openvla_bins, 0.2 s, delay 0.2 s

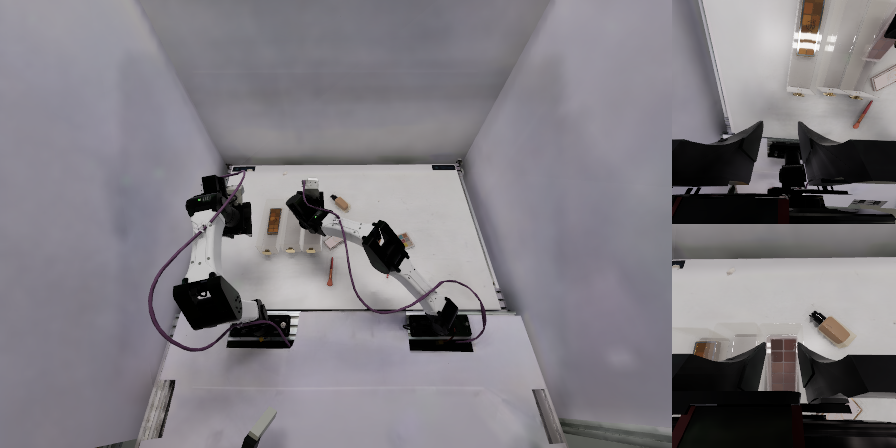R -93 -85 1099, 3 -57 82, 100 0 -3, 49. L -321 29 901, -1 15 99, 100 -9 3, 55. Camera 966, -2 -54 -84

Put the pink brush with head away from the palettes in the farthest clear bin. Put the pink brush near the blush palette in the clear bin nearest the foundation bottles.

128 128 128 128 128 128 200 128 128 128 128 128 128 172
